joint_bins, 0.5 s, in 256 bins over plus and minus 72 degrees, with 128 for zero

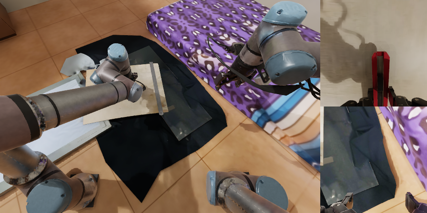R joints 83 -102 109 -97 -90 -195, 413 -299 271, -1 0 -100, 16 -99 0, 88. L joints 55 -69 108 -138 -78 -42, 597 202 74, 25 9 -97, -17 98 5, 28. Camera 84 9 758, 44 -2 -90, -1 -100 1

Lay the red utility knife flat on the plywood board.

128 128 128 128 128 128 255 128 130 129 126 128 128 181
